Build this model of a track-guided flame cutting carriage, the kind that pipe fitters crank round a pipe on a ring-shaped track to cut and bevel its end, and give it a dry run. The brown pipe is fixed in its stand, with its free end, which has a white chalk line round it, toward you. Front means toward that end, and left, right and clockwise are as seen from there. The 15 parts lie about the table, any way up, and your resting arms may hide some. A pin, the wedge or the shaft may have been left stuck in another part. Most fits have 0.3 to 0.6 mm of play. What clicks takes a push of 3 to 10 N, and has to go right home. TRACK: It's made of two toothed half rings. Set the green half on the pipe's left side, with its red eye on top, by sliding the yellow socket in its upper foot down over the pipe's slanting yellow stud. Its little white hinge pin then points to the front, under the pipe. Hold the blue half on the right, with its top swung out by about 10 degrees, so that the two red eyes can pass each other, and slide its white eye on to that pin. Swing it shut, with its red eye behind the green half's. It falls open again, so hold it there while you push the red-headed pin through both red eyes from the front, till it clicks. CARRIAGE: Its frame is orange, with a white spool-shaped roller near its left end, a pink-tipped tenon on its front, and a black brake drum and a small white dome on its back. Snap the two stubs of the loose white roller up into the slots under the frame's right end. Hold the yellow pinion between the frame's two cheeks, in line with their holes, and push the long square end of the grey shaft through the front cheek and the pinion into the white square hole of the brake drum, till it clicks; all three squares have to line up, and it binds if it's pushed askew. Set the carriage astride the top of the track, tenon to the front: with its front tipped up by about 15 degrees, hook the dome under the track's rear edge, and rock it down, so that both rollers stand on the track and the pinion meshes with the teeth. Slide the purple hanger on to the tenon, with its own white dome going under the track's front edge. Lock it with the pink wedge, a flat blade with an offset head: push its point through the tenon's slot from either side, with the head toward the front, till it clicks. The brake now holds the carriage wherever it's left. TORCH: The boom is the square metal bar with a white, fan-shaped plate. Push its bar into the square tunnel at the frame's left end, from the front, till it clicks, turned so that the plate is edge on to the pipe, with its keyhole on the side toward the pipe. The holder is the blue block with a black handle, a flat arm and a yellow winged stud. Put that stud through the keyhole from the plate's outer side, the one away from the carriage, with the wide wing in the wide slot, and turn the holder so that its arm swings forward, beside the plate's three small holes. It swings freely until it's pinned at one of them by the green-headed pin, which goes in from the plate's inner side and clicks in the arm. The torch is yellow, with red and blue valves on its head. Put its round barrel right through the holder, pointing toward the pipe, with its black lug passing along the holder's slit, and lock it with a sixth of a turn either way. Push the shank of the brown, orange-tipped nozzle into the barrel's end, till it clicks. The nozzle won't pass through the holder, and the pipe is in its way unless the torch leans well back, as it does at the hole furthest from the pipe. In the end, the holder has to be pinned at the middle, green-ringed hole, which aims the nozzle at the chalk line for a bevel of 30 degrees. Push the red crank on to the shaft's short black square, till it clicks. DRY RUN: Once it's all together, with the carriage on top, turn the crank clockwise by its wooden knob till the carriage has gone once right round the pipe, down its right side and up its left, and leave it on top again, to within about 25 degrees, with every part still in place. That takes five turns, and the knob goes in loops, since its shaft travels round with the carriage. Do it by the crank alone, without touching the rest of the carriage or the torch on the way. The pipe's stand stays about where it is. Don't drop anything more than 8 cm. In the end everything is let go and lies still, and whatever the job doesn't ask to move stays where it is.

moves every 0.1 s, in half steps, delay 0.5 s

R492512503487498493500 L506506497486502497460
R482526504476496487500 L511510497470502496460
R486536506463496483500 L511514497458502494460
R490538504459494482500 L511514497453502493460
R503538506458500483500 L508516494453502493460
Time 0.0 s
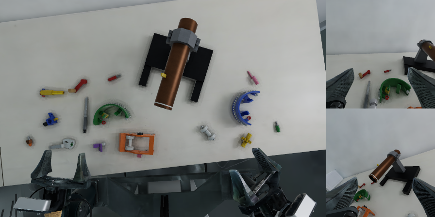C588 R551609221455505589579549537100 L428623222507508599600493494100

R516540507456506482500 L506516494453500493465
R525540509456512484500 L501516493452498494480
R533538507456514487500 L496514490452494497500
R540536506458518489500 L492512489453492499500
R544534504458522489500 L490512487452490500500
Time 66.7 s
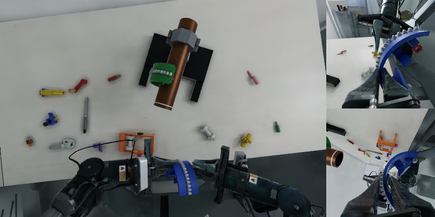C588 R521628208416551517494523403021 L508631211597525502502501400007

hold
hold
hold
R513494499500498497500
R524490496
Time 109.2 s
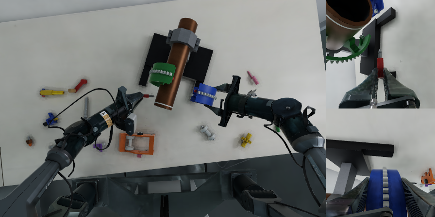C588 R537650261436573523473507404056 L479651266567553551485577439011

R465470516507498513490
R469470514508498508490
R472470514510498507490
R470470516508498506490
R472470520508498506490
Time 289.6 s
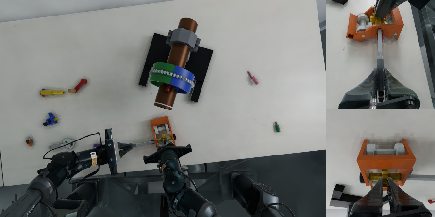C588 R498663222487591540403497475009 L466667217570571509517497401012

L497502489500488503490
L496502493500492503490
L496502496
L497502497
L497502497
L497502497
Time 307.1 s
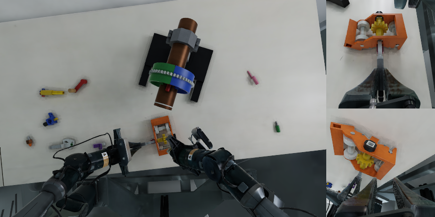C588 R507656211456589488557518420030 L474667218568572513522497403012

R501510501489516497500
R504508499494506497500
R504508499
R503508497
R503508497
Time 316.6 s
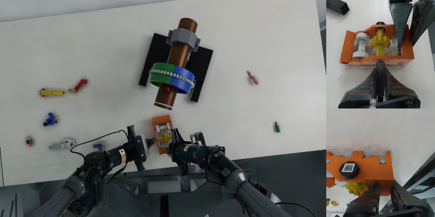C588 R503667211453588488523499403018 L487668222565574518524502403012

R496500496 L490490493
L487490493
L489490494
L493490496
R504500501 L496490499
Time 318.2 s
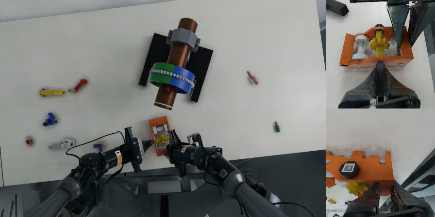C588 R501666210452587487525499403018 L484667220567572517523501403012

R504504501 L500500500500500500517
R504504501 L501500501500500500517
L500504500500500500509
R494498503 L500508497
R496498501 L500508497
R497498503 L497508497
R497498503 L490500496
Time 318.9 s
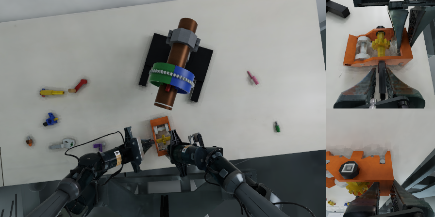C588 R502667210453587487525499403018 L485666221568571518523502403023

R497498503 L482490493
R497498503 L476484490
L473478490
L473478490
L473478490
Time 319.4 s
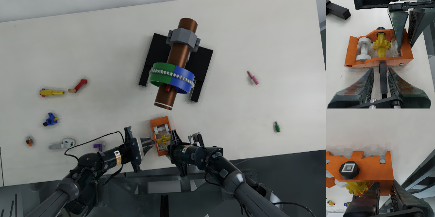C588 R502667210453587487526499403018 L485666221569570518523502403028

L480486491
L489494492
L496498493
L499498496
L499498496
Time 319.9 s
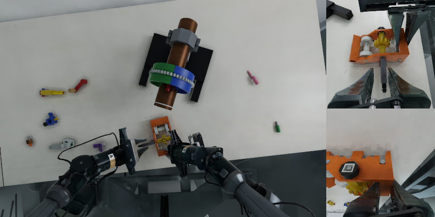C588 R502667210453587487526499403018 L481662220569570518523502403028

L499498496
hold
hold
hold
hold
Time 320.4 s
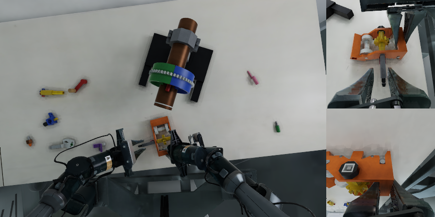C588 R502667210453587487526499403018 L479661220568571518523502403028

hold
R500484500
R500468500
R500454500
R497442500503496503490
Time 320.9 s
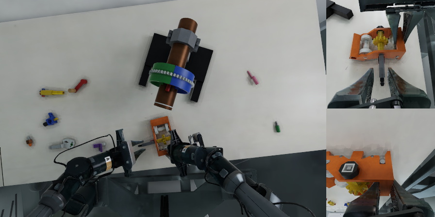C588 R502667210453587487525499403018 L479661219568571518523502403028

R501438504507490507490
R508438508511488508490
R518438513516482510490
R525438517521480510490
R537436520531474509490
R545436520538468507490
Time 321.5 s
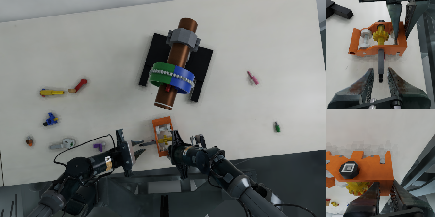C588 R503662210455588487521497402018 L479661219568571518523502403028

R552446516542464503490
R555454513544462501490
R554462509545462497490
R551464509547462496490
R548470506547462496490
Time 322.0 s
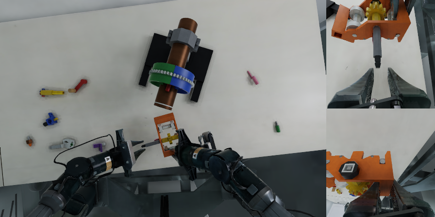C588 R508651214451587494528509404018 L479661219568571518523502403028

R547472507548462494490
R542478503545462492490
R540480503547462490490
R534484500545462489490
R531486497545462489490
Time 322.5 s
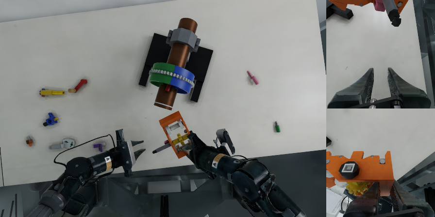C588 R519644217452588507547532418018 L479661219568571518523502403028

R516488501535472493490 L516474504497490492518
R506488506524482496490 L530446510494482480518
R497486508517488500490 L525454509494484483509
R494484508513492501490 L530444516493480479500
R494484508511492503490 L537432523494476475500
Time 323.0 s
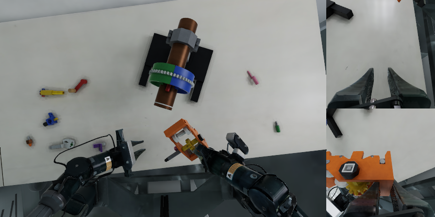C588 R529642216455587519566547441018 L479661219568571518523502403028

R493484507511492503490 L541416530493472467500
R494486506510494501490 L542410534493472465500
R494490506507498501490 L541410535494472463500
R497494506 L541408535493474462500
R499496504 L540410534493476462500
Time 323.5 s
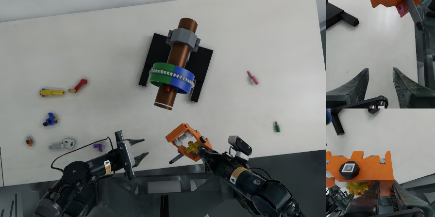C588 R531643216456587523571549449018 L481655219572566521531497405045

R499496501 L538416533493478465500
L531432525494484472500
L530446524496488476500
L530456521497490480500
L531460520499492482500
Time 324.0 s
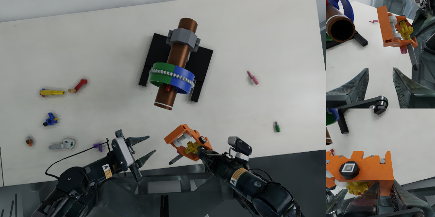C588 R530641217455586525572551454018 L490638225580549534547482414046

L528468520499494484500
L521478516501496490500
L520486511501498493500
L523492509
L525494509
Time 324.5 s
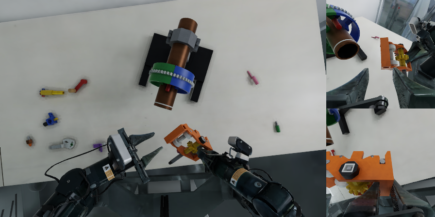C588 R530641217455585526572552454018 L495628229584536540552469420046

L525494509504502499500
L525496509
L520496509
L513494507
L510494507
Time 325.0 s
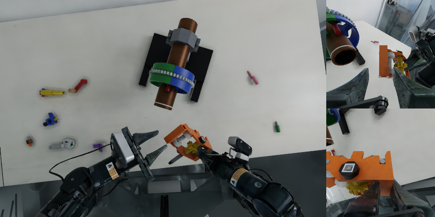C588 R530641217455585526572552454018 L498626230584533542552465422046

L510492507
L508492506
L507492507
L506496506
L504498504
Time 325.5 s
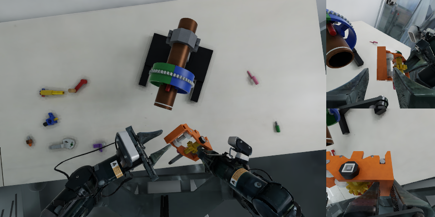C588 R530641217455585526572552454018 L501626230585533542552466422046

hold
hold
hold
hold
hold
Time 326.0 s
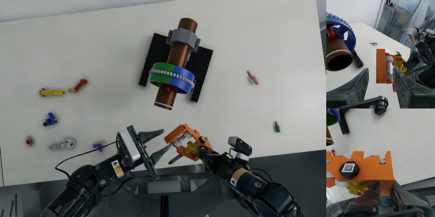C588 R530641217455585526572552454018 L502625231585531542551466421046

hold
L510504504499502499500
L521508507
L518504504
L518500504
L518500504
L516498504
L516498504
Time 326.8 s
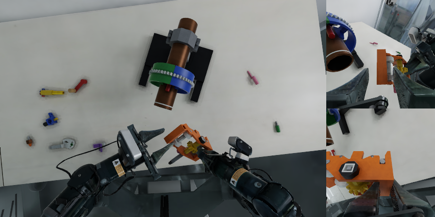C588 R530641217455585526572552454018 L503626232585532542552466421046

L517496503
L518498504
L513496501
L510496501
L508494500
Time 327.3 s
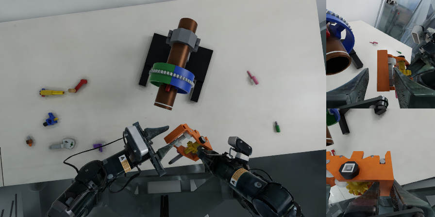C588 R530641217455585526572552454018 L506628233585533541552466421046

L508496500
L510496499
L508494500
L507492499
L504492499
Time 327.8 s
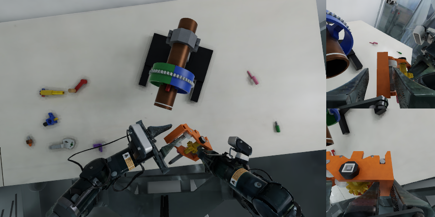C588 R530641217455585526572552454018 L508629234585533541552466421046

L503494497
L503494497501502496460
L503494497501502496460
L501496499500502497470
L500498500499500499481
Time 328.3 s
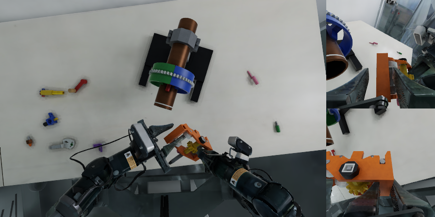C588 R530641217455585526572552454018 L509629235585533541552466421046

L500498500499500499481
L499500499500500500481
hold
hold
hold
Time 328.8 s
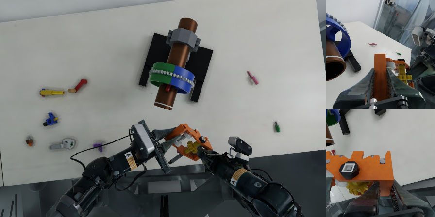C588 R530641217455585526572552454018 L510628234586532541550466421020

hold
R500502500500498500514
R500500500500498500513
R500500500500498500510
R503506497
R504508496 L503494500
R504506496 L503494500
R511492492 L501494501
R521476487 L500496503
R525466483 L501496501
R528460483 L501496501
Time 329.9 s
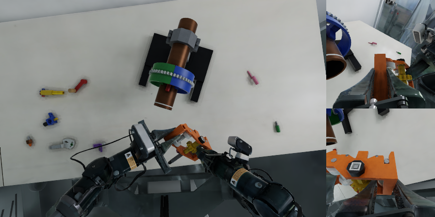C588 R529640217454585527572553456030 L510629234585532541551466421020

R521474487 L501496501
R514488492 L501496501
R507498496 L501496501
R506500497 L501496501
R504500499
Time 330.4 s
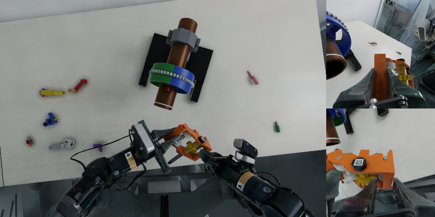C588 R532635216453584527571554455030 L510629234585533541551466421020

R504500499
hold
hold
hold
hold
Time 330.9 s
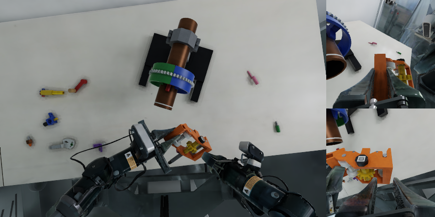C588 R533633215453584526571554454030 L510629234585533541551466421020

hold
L470506504500496503490
L442512510500490508490
L432516508499490510490
L424526506497488511490
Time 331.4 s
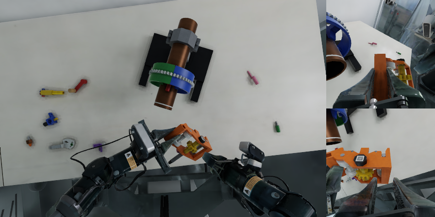C588 R534633215454585526572553455030 L510629234585532541551466421020

L417532504496486513490
L409534503496484516490
L432528500496488513490
L432528500496484513490
L425528501496480513490
L412532503497478514490
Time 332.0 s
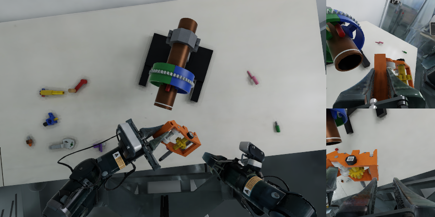C588 R534633215454585526572553455030 L499630237582535546557469424020

L431530501496482513490
L431526507496480513490
L424522511497474511490
L414520515497470511490
L411518521497466511490
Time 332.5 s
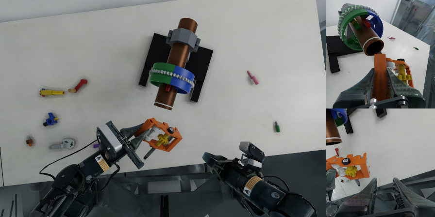C588 R534633215454585526572553455030 L484633238573541555567474430020

L411512527497462511490
L424510525499466510490
L424504528499464507490
L419498532497462506490
L429496528499466504490
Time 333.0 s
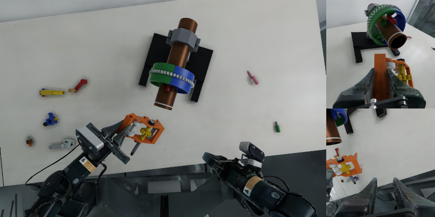C588 R534633215454585526572553455030 L469634242560545567579480443020

L426488531497464503490
L425478535499462501490
L435480531499466501490
L431478530496462496490
L426476531493460496490
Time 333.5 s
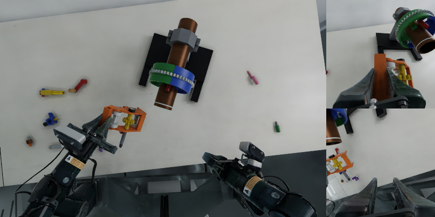C588 R534633215454585526572553455030 L454634248540547579592484463020

L441482523494468494490
R501492518510492493520 L446480520490466490490
R503484537520482486520 L446480520486462483490
R506478551528474480510 L455476523479462476490
R506480557533472476500 L469476520475466469490
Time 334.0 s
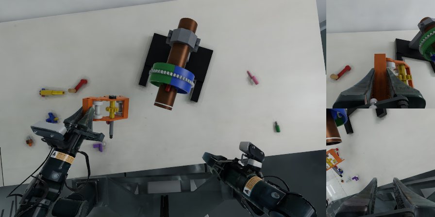C588 R534633215454585526572553455030 L442630254522548585597485483020

R506480559531472475500 L499478518470480465490
R504478561533472473500 L527478516469490458490
R501476561531470475500 L554474517473500456490
R501476561531472475500 L566468518476508456490
R499484544523478483500 L552480513483508469490
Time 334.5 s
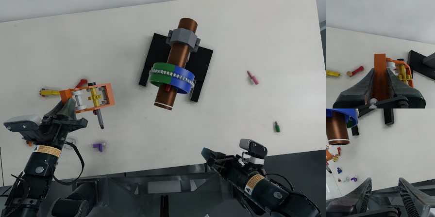C588 R534629220457585531579552467049 L430623260502552585596476513020

R499486541520480483500 L555478513487512473490
R499484541521480482500 L562474514487516473490
R500484542521482482500 L564474513489516475490
R499484544521480482500 L569468516490520473490
R497484542521480482500 L575468518490522473490
